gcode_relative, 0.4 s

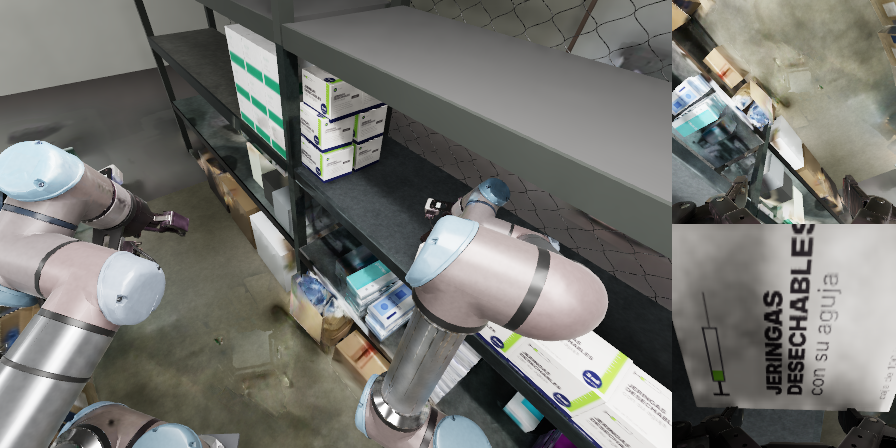R 613 -380 146, 34 24 -91, -58 82 0, 88. L 371 333 424, 49 -1 -87, -1 100 -2, 87. Camera -96 -9 931, 70 -5 -72, -3 -100 3

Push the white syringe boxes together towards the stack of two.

T1 G91 G1 X1.3 Y0.9 Z24.2
